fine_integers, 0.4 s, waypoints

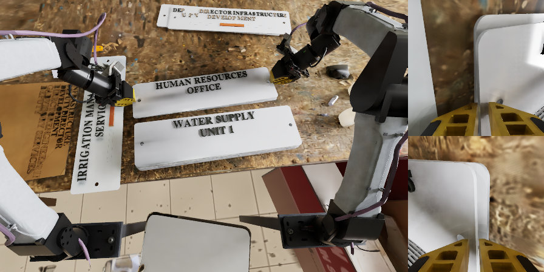R 454 -257 24, -8 57 -81, 7 -81 -58, 8. L 393 209 20, 4 -58 -82, 14 -81 58, 9. Camera 54 4 554, 36 -3 -93, -4 -100 2
45424,-25673,2368,-25214,-1265,728,793,39307,20880,2009,25176,1923,-68,879

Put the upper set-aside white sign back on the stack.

45202,-25036,3816,-25137,-1372,699,783,39742,20113,3983,25158,1663,401,732
